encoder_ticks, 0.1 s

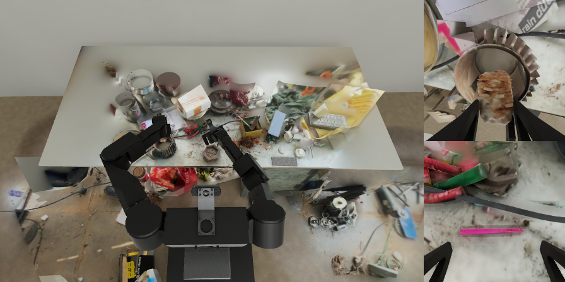R joints -42 5 43 -54 -30 1 49, 598 -20 39, 50 31 -81, 52 -85 0, 98. L joints 71 -33 -87 74 83 53 -79, 525 257 139, -4 9 -100, 19 -98 -10, 39. Camera -106 -18 1293, 47 0 -88, -2 -100 0
1572,2104,2540,1437,1703,2064,2609,98,2852,1667,1061,2886,2988,2648,1149,39

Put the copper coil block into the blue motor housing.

1567,2099,2542,1444,1703,2067,2607,100,2869,1667,1047,2881,2998,2646,1146,0
